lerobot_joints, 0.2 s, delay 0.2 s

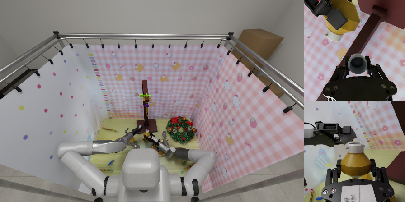R joints 61 47 -113 -100 99 -48 21, 417 6 167, 53 82 23, 79 -37 -49, 57. L joints -110 55 126 -132 46 24 -30, 456 70 225, 77 -47 -43, 18 81 -55, 31. Camera -113 -31 1173, 69 0 -72, 0 -100 1
{"right_j1.pos": 61.3, "right_j2.pos": 47.0, "right_j3.pos": -113.0, "right_j4.pos": -99.8, "right_j5.pos": 99.1, "right_j6.pos": -47.5, "right_j7.pos": 21.2, "right_grip.pos": 82, "left_j1.pos": -110.1, "left_j2.pos": 55.4, "left_j3.pos": 126.4, "left_j4.pos": -131.7, "left_j5.pos": 46.3, "left_j6.pos": 23.6, "left_j7.pos": -30.4, "left_grip.pos": 44}

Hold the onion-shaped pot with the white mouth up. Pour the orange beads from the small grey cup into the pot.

{"right_j1.pos": 61.3, "right_j2.pos": 47.0, "right_j3.pos": -113.0, "right_j4.pos": -99.8, "right_j5.pos": 99.1, "right_j6.pos": -47.5, "right_j7.pos": 21.2, "right_grip.pos": 65, "left_j1.pos": -117.3, "left_j2.pos": 66.0, "left_j3.pos": 124.7, "left_j4.pos": -129.3, "left_j5.pos": 32.0, "left_j6.pos": 3.6, "left_j7.pos": -30.8, "left_grip.pos": 27}
